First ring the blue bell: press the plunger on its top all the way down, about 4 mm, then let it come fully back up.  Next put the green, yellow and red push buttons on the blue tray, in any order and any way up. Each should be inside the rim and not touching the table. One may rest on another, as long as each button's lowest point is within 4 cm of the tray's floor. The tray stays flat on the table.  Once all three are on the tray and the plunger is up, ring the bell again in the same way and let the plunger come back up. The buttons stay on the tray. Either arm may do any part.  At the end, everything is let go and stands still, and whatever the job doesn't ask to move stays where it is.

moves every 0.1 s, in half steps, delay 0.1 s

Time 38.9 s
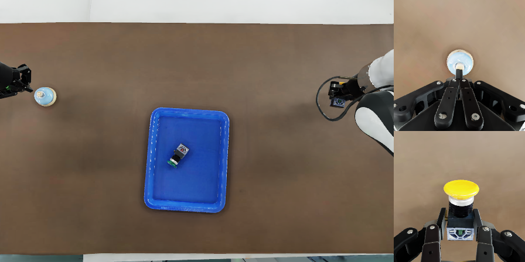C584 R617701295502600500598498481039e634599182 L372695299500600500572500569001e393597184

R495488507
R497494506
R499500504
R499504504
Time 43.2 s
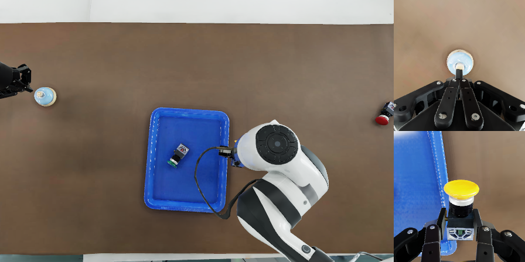C584 R532693246497600496599502485039e605582164 L372695299500600500572500569001e393597184

R440514455507506493490
R442514459509506493490
R441514461509506493490
R441514465509506495490
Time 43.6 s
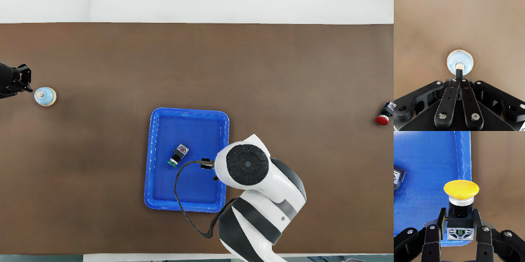C584 R521693237498600496599502485039e601582164 L372695299500600500572500569001e393597184

R442514471509506495490
R442530473507504495490
R442546475506504497490
R447556476
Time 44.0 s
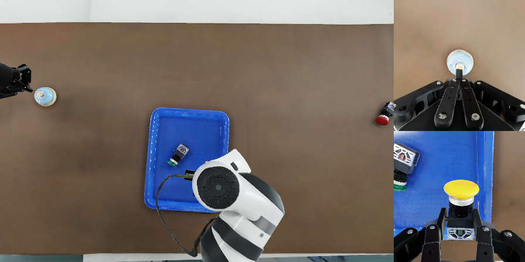C584 R512693231500600499599500484039e598582164 L372695299500600500572500569001e393597184

R462568487
R478570499
R489568507
R495554509
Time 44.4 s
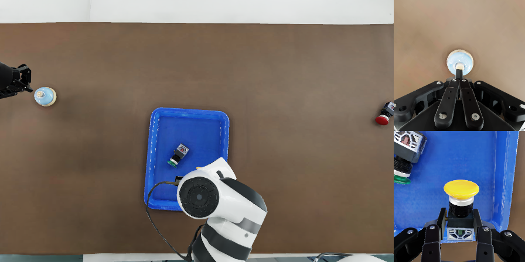C584 R505701227500600498599499484039e597586171 L372695299500600500572500569001e393597184

R497546508
R499540508506502499490
R499536510508502499490
R501534510508502499490
